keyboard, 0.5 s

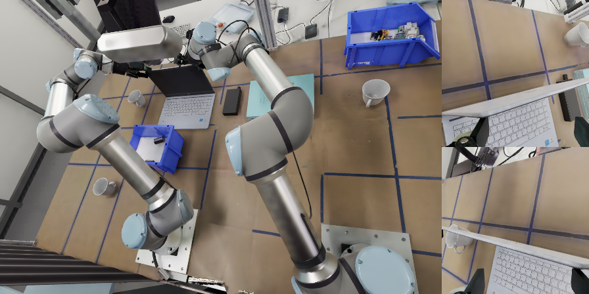R -409 698 801, -59 72 36, 79 61 7, 88. L -633 700 843, 68 73 13, 72 -61 -34, 87. Camera 927, -30 84 44, 94 34 0

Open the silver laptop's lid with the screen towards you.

R> d1 f1 w12 i1 L> d2 f1 w12 i1 x1
